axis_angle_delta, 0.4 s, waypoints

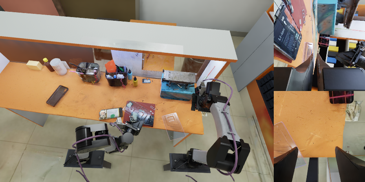R 287 -361 132, 40 -3 -91, -9 -100 0, 65. L 213 -22 76, 90 -38 -20, 15 -14 98, 5. Camera -81 -6 955, 51 2 -86, 4 -100 -1

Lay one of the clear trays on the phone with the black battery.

right position: 0.0 0.0 0.0; rotation: -0.69 -0.22 -0.69 0.2; gripper: 6.4
left position: -1.5 -3.3 -0.2; rotation: -0.24 -0.37 0.90 15.4; gripper: 0.0
